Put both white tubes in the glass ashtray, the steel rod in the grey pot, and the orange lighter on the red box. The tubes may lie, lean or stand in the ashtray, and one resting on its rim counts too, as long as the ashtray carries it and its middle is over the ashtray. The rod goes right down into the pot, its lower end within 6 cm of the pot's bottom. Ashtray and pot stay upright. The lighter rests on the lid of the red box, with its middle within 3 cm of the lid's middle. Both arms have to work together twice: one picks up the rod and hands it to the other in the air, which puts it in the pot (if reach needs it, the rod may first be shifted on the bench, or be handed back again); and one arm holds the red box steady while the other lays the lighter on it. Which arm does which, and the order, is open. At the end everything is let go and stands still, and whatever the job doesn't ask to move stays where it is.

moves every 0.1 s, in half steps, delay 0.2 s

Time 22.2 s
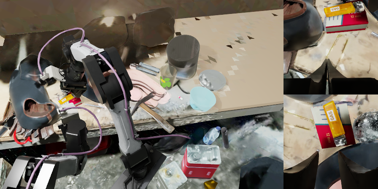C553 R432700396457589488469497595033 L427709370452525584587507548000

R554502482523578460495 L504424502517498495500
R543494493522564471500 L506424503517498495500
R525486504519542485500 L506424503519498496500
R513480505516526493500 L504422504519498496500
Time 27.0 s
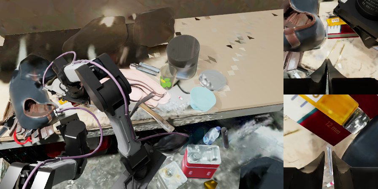C553 R442713393487597518520484597012 L428699368451520585587502550000

R500506500
R500506500500500500488
R500506500500500500488
R501504499499500499494
R501504499499500499494
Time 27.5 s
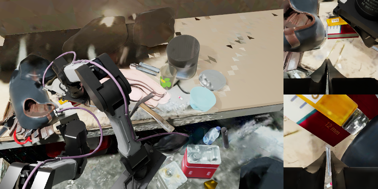C553 R441713393487597519520484597007 L428699368451519585587502550000

R501504499499500499494
R507480496 L517486503506508486538
R513456493 L535470508512516475538
R519420494497504508494 L562442513524528453525
R517384498498508521494 L582414514533538436500
R509340524498522554494 L594392513539544425500
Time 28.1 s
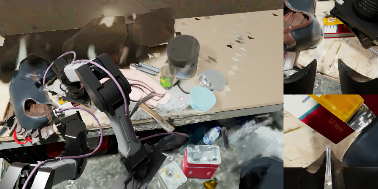C553 R444713390490598515520487597007 L431699369455520587588496547037

R501312545496532578494 L600394510539548419500
R503304547491538590494 L605406506538552418500
R500308535484538594494 L605416503535554418500
R496316523481534594494 L597420510529552423500
